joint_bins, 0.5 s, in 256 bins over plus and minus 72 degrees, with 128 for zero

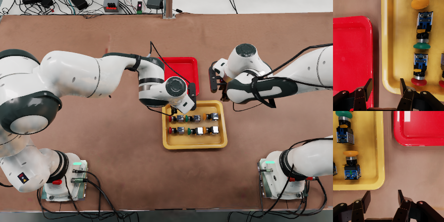R joints 14 0 23 -148 -1 148 -53, 347 -259 103, -1 0 -100, 100 2 -1, 57. L joints -48 23 -16 -119 34 144 -1, 307 -7 99, 24 -2 -97, -97 -2 -24, 56. Camera -93 27 1032, 35 0 -94, -1 -100 -1

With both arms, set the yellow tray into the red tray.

128 128 128 128 128 128 128 168 121 131 116 125 111 128 121 162
